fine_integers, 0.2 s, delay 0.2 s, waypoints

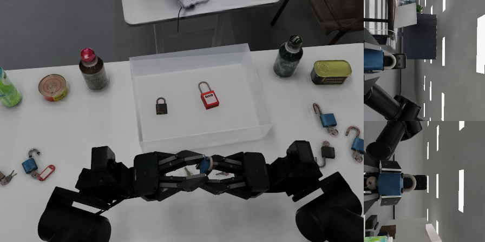R 385 -18 201, 3 97 26, 100 -3 1, 30. L 386 -5 233, -3 -96 26, -100 3 0, 30. Camera 142 55 870, 48 -5 -88, -11 -99 0
38526,-1783,20065,-10313,-10066,-13516,2992,38564,-499,23281,9886,-10274,13000,3027

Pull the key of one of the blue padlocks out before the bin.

38610,-1566,20161,-10393,-9999,-13503,281,38564,-499,23281,9927,-10217,13002,1826
